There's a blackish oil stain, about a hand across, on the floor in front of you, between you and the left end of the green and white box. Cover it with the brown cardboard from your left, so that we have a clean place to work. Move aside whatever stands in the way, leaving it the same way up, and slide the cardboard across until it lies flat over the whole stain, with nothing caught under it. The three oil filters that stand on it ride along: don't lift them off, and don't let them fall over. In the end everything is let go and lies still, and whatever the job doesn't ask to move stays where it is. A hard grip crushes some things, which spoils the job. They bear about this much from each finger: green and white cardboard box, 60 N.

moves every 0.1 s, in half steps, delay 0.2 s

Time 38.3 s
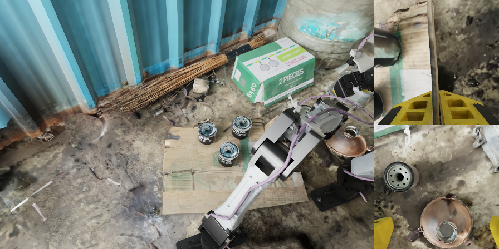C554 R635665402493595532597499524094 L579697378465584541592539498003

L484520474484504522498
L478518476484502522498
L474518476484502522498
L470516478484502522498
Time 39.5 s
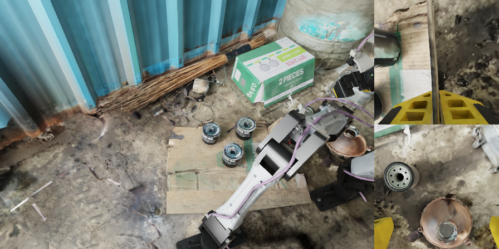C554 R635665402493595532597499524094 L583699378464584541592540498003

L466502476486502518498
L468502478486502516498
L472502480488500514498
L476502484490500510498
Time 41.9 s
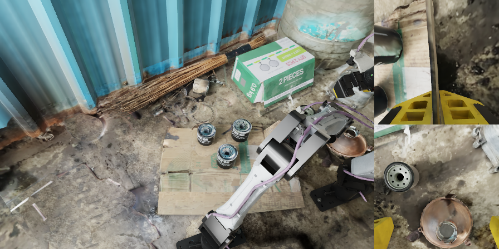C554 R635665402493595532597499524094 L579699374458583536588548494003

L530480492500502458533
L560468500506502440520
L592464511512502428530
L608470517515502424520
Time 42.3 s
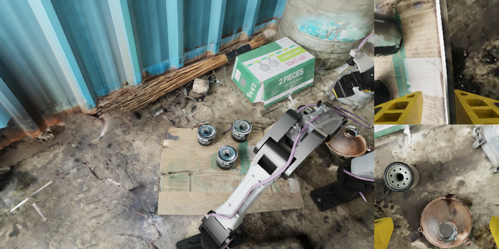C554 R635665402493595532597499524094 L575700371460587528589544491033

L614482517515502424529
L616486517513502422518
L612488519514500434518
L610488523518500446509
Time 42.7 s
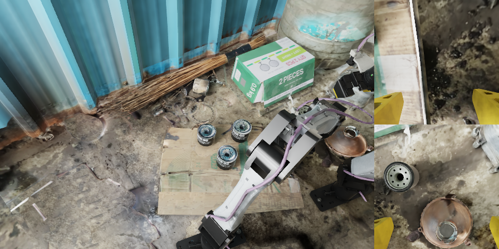C554 R635665402493595532597499524094 L583700370482595526597521492071

L602494525520500460505
L590506523520500470500
L582520519518500476500
L576528519516502476500
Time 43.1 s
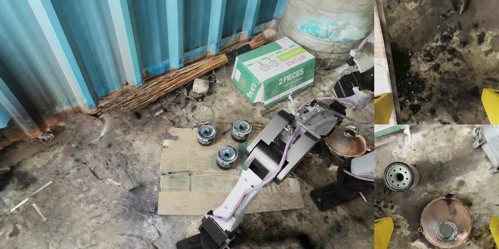C554 R635665402493595532597499524094 L589701370495597526600507493084

L568516518516500476500
L560514518516500476500
L556516516516500478500
L552518514516502480500
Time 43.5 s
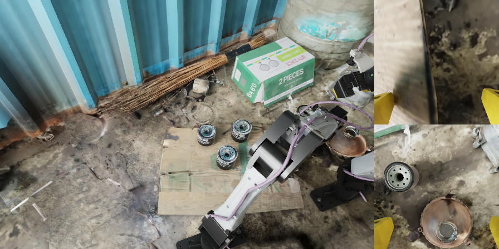C554 R635665402493595532597499524094 L592706370496596526600506493084

L550518514514502480500
L548514514514502480500
L548512514514502480500
L548510514514502480500
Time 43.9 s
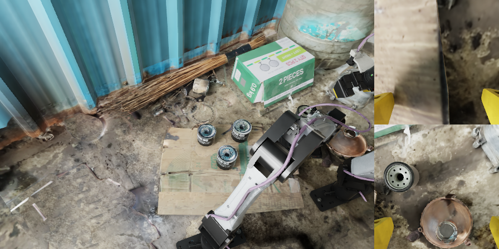C554 R635665402493595532597499524094 L593709371497596527600505494084

L548510514514502480500
L548510514514502482500
L546508514514502482500
L546504514514502482500
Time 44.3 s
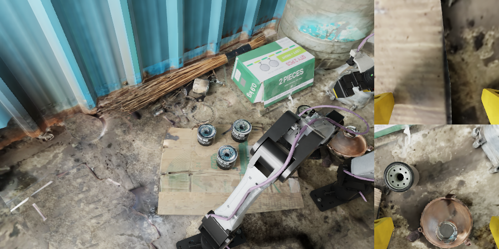C554 R635665402493595532597499524094 L593711371498596527600504494084

L546502512514502482500
L544502512512502482500
L544502510512502482500
L542502510512502484500
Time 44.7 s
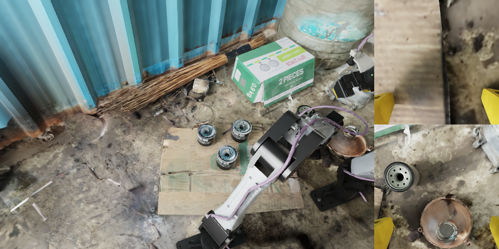C554 R635665402493595532597499524094 L593712371499596528600503494084

L540502508510502484500
L538502508510502486500
L538502508510502486500
L538484508510502486500
L538464508510502486500
L538424508512502484500
L536386508512502484500
L534348510514502480511
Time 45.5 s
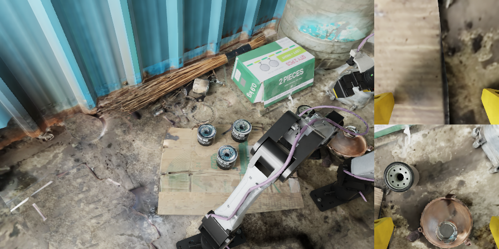C554 R635665402493595532597499524094 L593711371497596527600505494084

L528322508516502478511
L524356506516502480506
L518382502512502482500
L512406500510502486500
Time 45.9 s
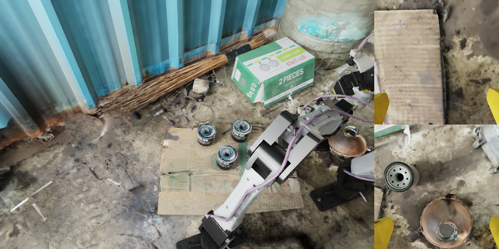C554 R635665402493595532597499524094 L594696371499596528600503494094

L516426504510502486500
L524436508512502484500
L528446510514502482500
L532450514516502480500
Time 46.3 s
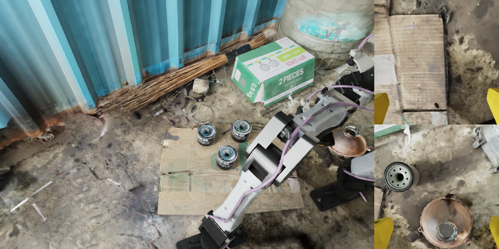C554 R635665402493595532597499524094 L592688370497596526600505493094

L534452516516502478500
L536452518518502478500
L536454520516502478500
L532464518514500482500
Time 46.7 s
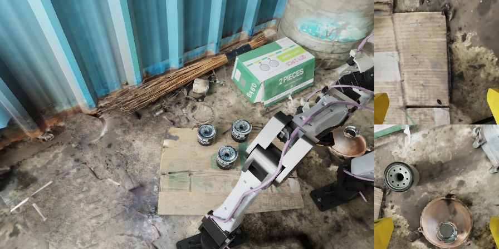C554 R635665402493595532597499524094 L591686369497597526600505493094

L524482512510500488500
L514498504504500494500
L506506500
L500508498
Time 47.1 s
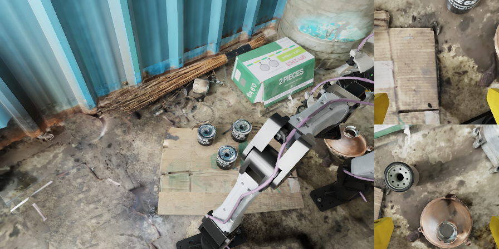C554 R635665402493595532597499524094 L594680371505595532600497493094

L498508496
L496510496
L496508496
L496508496
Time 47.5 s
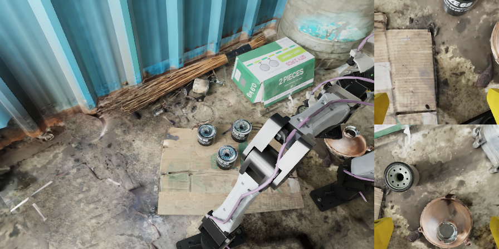C554 R635665402493595532597499524094 L595680371506594533600496493094

L496508496
L496506498
L496506498
hold
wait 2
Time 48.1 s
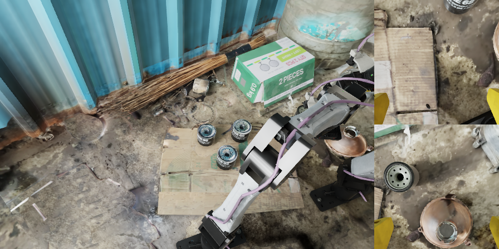C554 R635665402493595532597499524094 L595681371505594532600497493094

hold
hold
hold
hold
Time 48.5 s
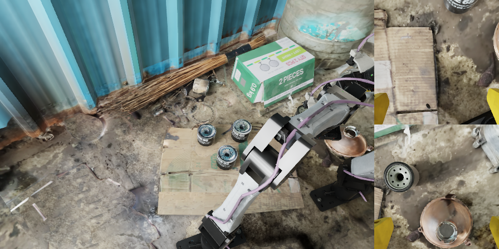C554 R635665402493595532597499524094 L595681371505594532600497493094

hold
hold
hold
hold
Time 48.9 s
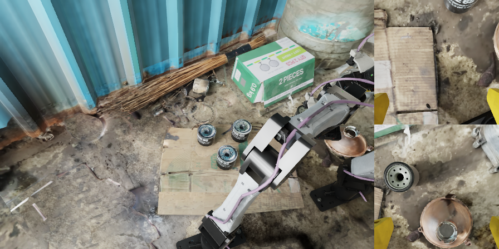C554 R635665402493595532597499524094 L595681371505594532600497493094

hold
hold
hold
hold
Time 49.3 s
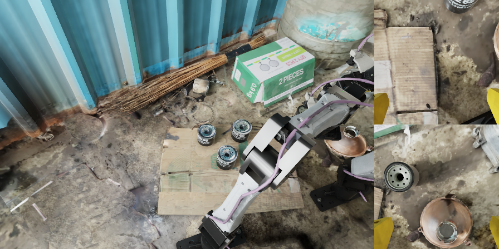C554 R635665402493595532597499524094 L595681371505594532600497493094

done
